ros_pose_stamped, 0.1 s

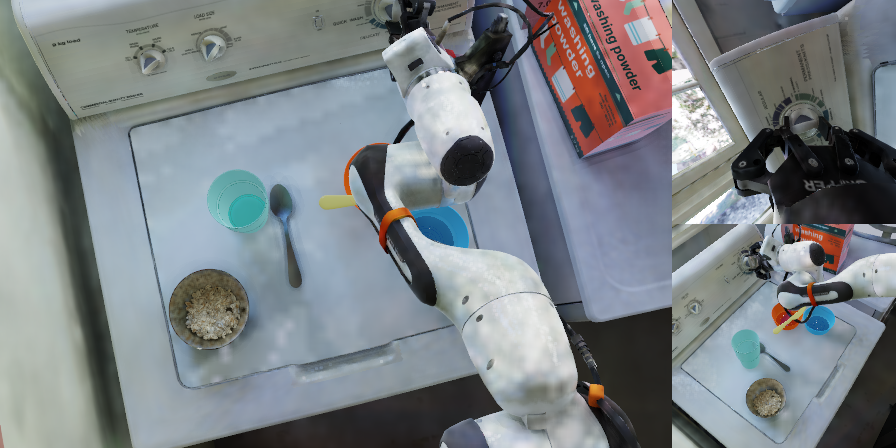R 936 -38 107, 85 0 -53, -50 34 -80, 51. Camera 485 161 1155, 14 -3 -99, -22 -98 0
pose: {position: {x: 0.9362, y: -0.0382, z: 0.1071}, orientation: {x: -0.503, y: 0.715, z: -0.278, w: 0.398}}
gripper: {position: 0.0510}

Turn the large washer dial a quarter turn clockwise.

pose: {position: {x: 0.9352, y: -0.0381, z: 0.1081}, orientation: {x: -0.473, y: 0.735, z: -0.260, w: 0.411}}
gripper: {position: 0.0107}
